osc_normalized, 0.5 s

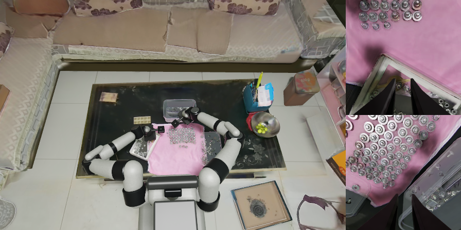R 495 -112 114, 7 1 -100, 81 58 6, 18. L 405 100 73, 3 -35 -94, -100 -6 -1, 20. Camera -140 14 1345, 49 -3 -87, -5 -100 1

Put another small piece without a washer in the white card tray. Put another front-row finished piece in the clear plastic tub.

[-0.386, -0.007, -0.097, -0.021, 0.024, 0.285, 0.56, 0.098, -0.216, 0.003, 0.003, -0.001, 0.004, 0.53]
